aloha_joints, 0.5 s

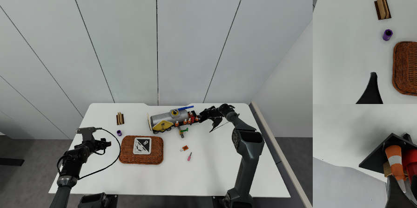R joints -6 126 -91 40 45 100, 517 -262 117, 41 38 -83, -70 71 -2, 22. L joints 9 54 -37 -4 37 3, 257 342 255, 60 7 -79, 12 -99 0, 60. Camera -60 24 955, 63 2 -77, 1 -100 -2
[0.155, 0.936, -0.639, -0.072, 0.643, 0.052, 0.60, -0.097, 2.192, -1.594, 0.704, 0.785, 1.751, 0.23]

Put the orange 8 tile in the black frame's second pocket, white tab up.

[0.155, 0.936, -0.639, -0.072, 0.643, 0.052, 0.60, -0.043, 2.062, -1.526, 0.498, 0.921, 1.428, 0.32]
